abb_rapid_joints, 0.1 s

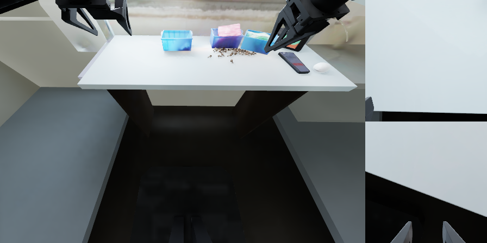R joints -101 54 83 -120 -93 -46 84, 527 -218 138, 32 12 -94, 34 -94 -1, 26. L joints 99 -46 -84 111 80 64 -84, 596 228 150, 47 1 -88, 0 -100 -1, 99. Torso joints 200. Base. Camera 218 24 273, 50 0 -87, 0 -100 0
T_ROB_R: MoveAbsJ [-101.0,54.1,83.2,-119.6,-93.2,-46.3,84.5], vmax, fine, tool0;
T_ROB_R: g_MoveTo 25.6;
T_ROB_L: MoveAbsJ [99.1,-46.4,-84.1,111.2,79.7,64.3,-84.5], vmax, fine, tool0;
T_ROB_L: g_MoveTo 99.0;
Set_torso [200.0];
Set_base [0.0,0.0,0.0];

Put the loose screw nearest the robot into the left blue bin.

T_ROB_R: g_MoveTo 26.3;
Set_base [9.8,2.6,0.0];
